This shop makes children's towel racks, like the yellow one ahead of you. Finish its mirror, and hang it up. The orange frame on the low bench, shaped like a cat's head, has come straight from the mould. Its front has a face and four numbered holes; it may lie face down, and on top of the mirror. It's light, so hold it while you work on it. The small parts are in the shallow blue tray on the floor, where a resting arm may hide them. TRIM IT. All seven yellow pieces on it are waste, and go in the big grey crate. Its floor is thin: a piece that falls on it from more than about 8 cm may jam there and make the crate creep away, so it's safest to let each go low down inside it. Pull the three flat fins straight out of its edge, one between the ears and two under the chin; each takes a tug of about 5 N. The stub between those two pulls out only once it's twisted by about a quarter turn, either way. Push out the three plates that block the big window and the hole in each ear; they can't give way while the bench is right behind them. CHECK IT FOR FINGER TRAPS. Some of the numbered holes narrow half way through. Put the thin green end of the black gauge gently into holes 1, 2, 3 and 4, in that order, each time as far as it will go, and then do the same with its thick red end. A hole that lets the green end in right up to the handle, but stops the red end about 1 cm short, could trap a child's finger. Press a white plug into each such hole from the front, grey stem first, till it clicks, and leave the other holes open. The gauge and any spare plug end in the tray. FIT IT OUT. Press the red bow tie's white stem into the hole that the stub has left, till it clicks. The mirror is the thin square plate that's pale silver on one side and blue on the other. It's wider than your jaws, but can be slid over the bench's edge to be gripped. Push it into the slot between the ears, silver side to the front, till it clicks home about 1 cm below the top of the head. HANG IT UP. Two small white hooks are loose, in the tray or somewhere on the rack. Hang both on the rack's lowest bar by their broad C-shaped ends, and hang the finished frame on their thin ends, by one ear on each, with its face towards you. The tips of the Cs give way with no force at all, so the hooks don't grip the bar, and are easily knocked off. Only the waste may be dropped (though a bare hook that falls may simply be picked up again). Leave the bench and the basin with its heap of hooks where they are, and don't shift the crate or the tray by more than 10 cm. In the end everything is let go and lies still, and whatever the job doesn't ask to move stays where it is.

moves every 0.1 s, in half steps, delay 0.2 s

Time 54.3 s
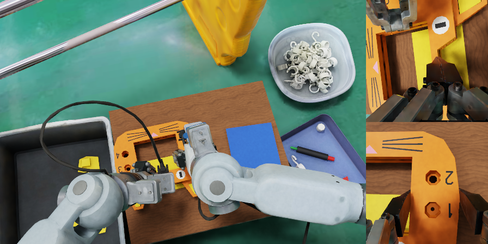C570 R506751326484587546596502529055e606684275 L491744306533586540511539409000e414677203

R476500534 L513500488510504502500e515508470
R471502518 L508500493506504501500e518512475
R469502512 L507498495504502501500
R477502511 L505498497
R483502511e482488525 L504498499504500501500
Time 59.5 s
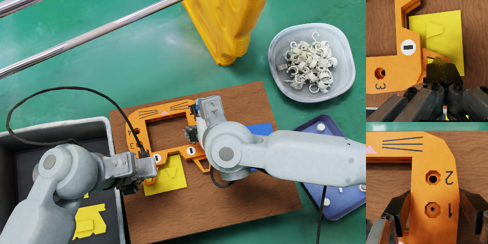C570 R513751340484587547596502529055e613671288 L485744304542589518518512402000e420682207

R514500501 L485500505489496495500e480484526
R508502500 L489500506493496496500e474480523
R504502499 L485504505492496500500
L489502502490498498500
L493500503494498499500
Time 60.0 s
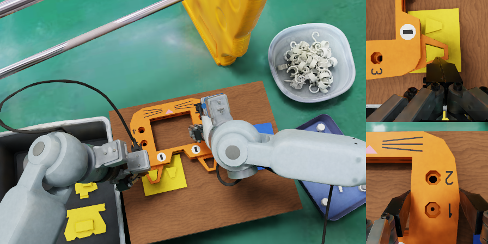C570 R516751341484587547596502529055e615670288 L483744305544589512521503402000e417680212

L495500503e490490506
Le489492504
L496502501
hold
hold
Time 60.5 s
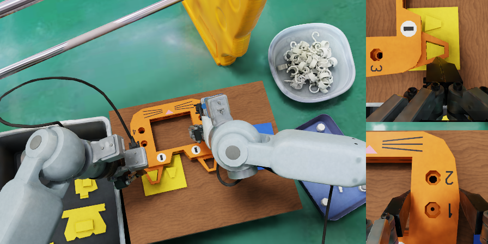C570 R516751341484587546596502529055e615670287 L482744305545589510522500402000e416679214

L502508502
L505518503
L514536503
L518548504e507504506
L516544500e503502507
L510534500
